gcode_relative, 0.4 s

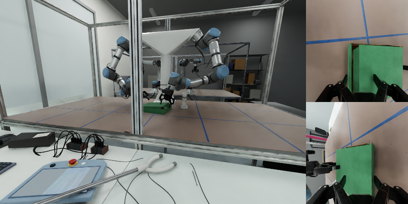R 432 -121 69, 13 70 -71, -12 -70 -71, 88. L 466 73 55, -5 -29 -96, -17 -94 29, 87. Camera 1688 256 341, -95 -23 -20, -24 97 0

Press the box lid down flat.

T1 G91 G1 X0.0 Y0.0 Z0.0 A0.0 B0.0 C0.0 S87.8
T2 G91 G1 X-0.2 Y0.1 Z-4.4
